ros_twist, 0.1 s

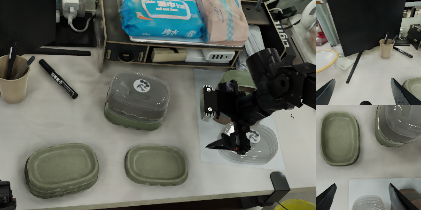R 352 -158 89, 18 44 -88, 98 -15 12, 79. L 244 328 142, 98 13 -13, 12 -99 -4, 88. Camera -105 192 772, 59 -27 -76, -17 -96 21

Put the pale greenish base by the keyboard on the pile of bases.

right_twist: {linear: {x: -0.070, y: 0.080, z: -0.066}, angular: {x: 0.16, y: 0.14, z: 0.03}}
right_gripper: {position: 0.083}
left_twist: {linear: {x: 0.000, y: 0.000, z: 0.000}, angular: {x: 0.00, y: 0.00, z: 0.00}}
left_gripper: {position: 0.088}
